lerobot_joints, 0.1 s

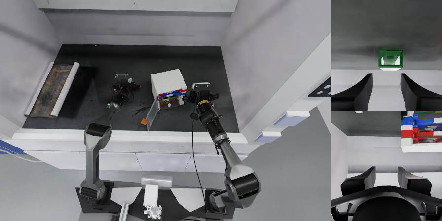R joints 22 88 -77 -35 21 39, 460 -166 234, 92 13 -38, -14 99 0, 39. L joints -9 131 -102 55 14 -62, 635 230 38, 86 5 -50, -6 100 -1, 42. Camera -86 -37 940, 51 2 -86, 6 -100 1
{"right_j1.pos": 22.1, "right_j2.pos": 87.9, "right_j3.pos": -76.7, "right_j4.pos": -35.0, "right_j5.pos": 21.0, "right_j6.pos": 39.0, "right_grip.pos": 46, "left_j1.pos": -9.2, "left_j2.pos": 130.8, "left_j3.pos": -102.1, "left_j4.pos": 55.0, "left_j5.pos": 13.9, "left_j6.pos": -61.8, "left_grip.pos": 49}

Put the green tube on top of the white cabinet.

{"right_j1.pos": 22.1, "right_j2.pos": 87.9, "right_j3.pos": -76.7, "right_j4.pos": -35.0, "right_j5.pos": 21.0, "right_j6.pos": 39.0, "right_grip.pos": 46, "left_j1.pos": -9.0, "left_j2.pos": 132.1, "left_j3.pos": -101.6, "left_j4.pos": 56.6, "left_j5.pos": 14.2, "left_j6.pos": -63.8, "left_grip.pos": 49}
